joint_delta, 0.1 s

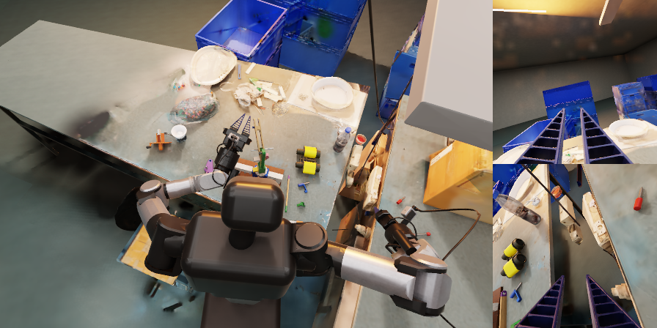R joints 98 -88 -45 -103 -46 -29 -4, 260 -577 121, 81 -2 -58, -40 -75 -53, 31. L joints -49 43 -55 -110 -66 52 -7, 533 22 357, 81 -35 46, -30 -94 -19, 22. Camera -172 -22 1221, 49 3 -87, 8 -100 1

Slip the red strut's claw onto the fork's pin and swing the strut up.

R514500490508486532524501 L500500500500500500500501
